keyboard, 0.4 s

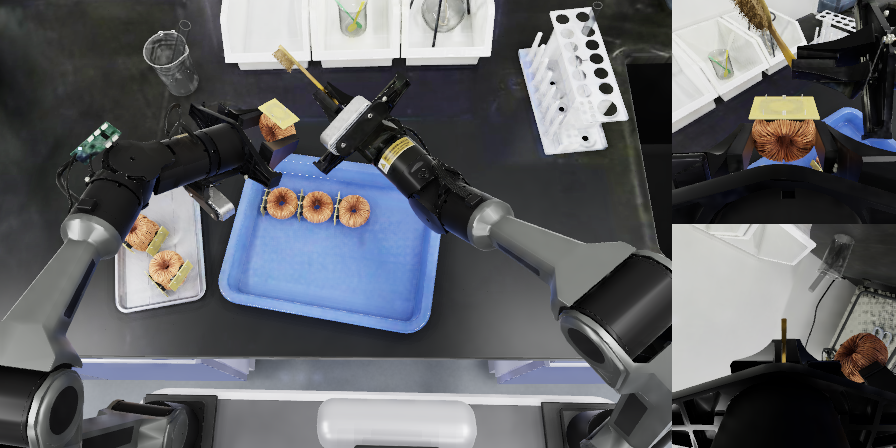R -51 618 432, -64 7 77, -71 34 -62, 4. L -128 632 388, 60 55 59, 71 -2 -71, 53. Camera 856, -6 93 36, 100 7 0

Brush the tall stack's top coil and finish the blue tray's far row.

R> d2 r7 w3 i8 q1 l10 x4 L> d1 s1 x40
